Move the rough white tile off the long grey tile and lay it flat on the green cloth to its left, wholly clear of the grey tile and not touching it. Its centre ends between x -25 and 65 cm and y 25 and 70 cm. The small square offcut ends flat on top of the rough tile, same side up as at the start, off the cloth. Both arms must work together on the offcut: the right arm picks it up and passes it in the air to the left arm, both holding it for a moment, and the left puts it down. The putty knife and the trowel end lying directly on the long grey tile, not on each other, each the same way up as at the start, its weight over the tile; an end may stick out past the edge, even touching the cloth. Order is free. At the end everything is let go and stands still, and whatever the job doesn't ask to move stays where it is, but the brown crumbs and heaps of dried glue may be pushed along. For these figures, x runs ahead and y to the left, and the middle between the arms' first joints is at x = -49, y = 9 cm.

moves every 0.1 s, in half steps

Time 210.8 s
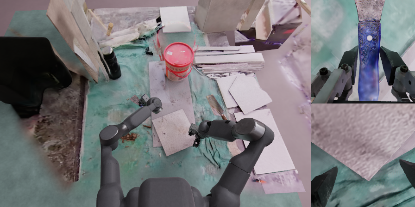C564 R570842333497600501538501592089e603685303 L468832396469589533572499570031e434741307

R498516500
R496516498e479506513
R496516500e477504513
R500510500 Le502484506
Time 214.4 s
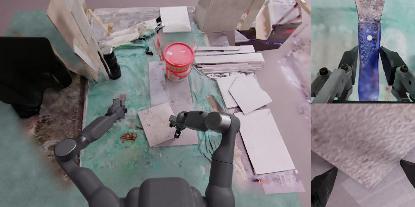C564 R537846349498600500538501592089e574691315 L429825388495589545599499512031e388724284

R441498529 L496498502
R447498526
R500500500500500500500 L500500500
R500500500
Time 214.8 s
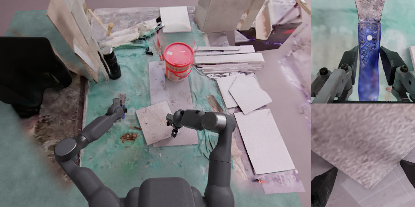C564 R533846351498600500538501592089e571693316 L429825388495589545599499512031e388723284

R510498496
hold
hold
hold
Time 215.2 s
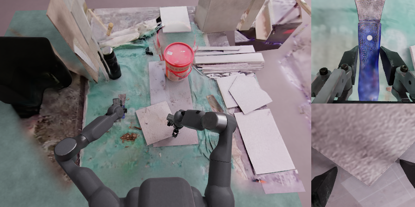C564 R534846351498600500539501592089e571693316 L428825388495589545599500512031e388723284

hold
hold
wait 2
R494500502502502502500
R488498503502504504500
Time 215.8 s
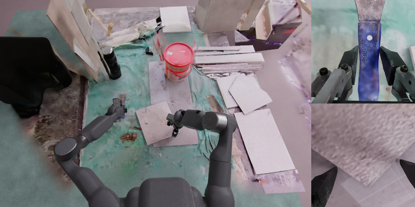C564 R533845352498600501539500592089e571693316 L428825388495589545599500512031e388722284

R484498503
R486500505
R481500511
R475500515
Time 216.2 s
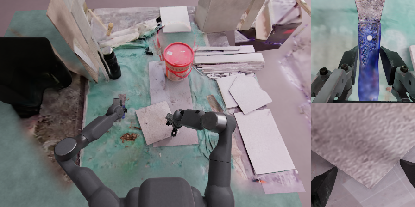C564 R532845352497600500540501592089e571693316 L428825388495589545599500512031e388722284

R469500519
R465500518
R457500522
R453500524
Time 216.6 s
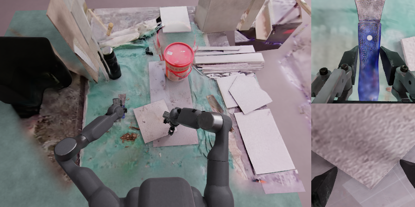C564 R526845356498600500540501592089e567695317 L428825388495589545599500512031e388722284

R451500526
R451502526
R451502524
R449504524
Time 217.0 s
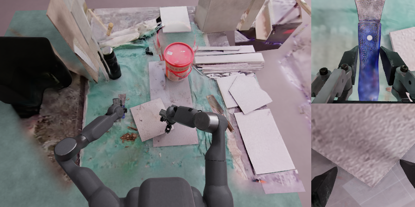C564 R521844359498600500540501591089e563696317 L428825388495589545599500512031e388722284

R500500500500500500500
R500500500500500500500
R517502489
R498502504
